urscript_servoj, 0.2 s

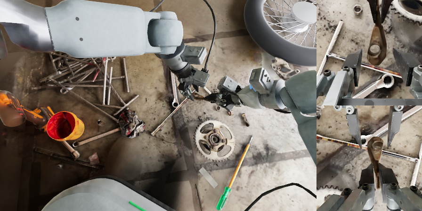R joints -32 66 -18 71 -9 -18 -63, 460 -8 142, 0 57 -82, 100 0 0, 8. L joints 14 -56 50 -72 -16 19 47, 461 37 127, 0 -50 -86, -100 0 0, 43. Camera 192 64 704, 27 14 -95, 45 -89 0
servoj([-0.5512, 1.1448, -0.3089, 1.2452, -0.1545, -0.3091, -1.0980]) # right
rq_move(234) # right
servoj([0.2465, -0.9797, 0.8779, -1.2529, -0.2851, 0.3287, 0.8161]) # left
rq_move(147) # left

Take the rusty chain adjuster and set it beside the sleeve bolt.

servoj([-0.5618, 1.1116, -0.2952, 1.2440, -0.1417, -0.2765, -1.1036]) # right
rq_move(255) # right
servoj([0.2338, -0.9329, 0.8729, -1.3050, -0.2913, 0.3416, 0.8319]) # left
rq_move(145) # left
